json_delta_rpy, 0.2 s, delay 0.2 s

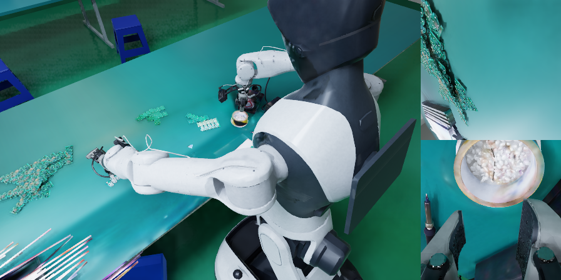R 476 -257 106, 0 0 -100, 77 -64 0, 40. L 660 456 53, 71 23 -66, -63 -20 -75, 119. Camera -174 501 999, 50 -42 -76, -65 -76 0

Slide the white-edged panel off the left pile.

{"right": {"grip": 0.34}, "left": {"grip": 1.00}}
